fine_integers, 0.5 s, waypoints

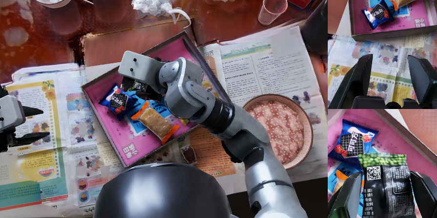R 314 41 91, 24 48 -84, 92 -38 5, 52. L 219 246 154, 18 -65 -74, -96 -28 2, 41. Camera 111 7 713, 21 -1 -98, -6 -100 0
31414,4122,9109,-23015,-15613,-7108,5157,21895,24587,15367,20702,-15417,7808,4117

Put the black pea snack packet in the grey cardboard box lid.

35857,4657,3562,-24615,-12830,-8171,4638,21875,24574,15372,20702,-15413,7801,4083
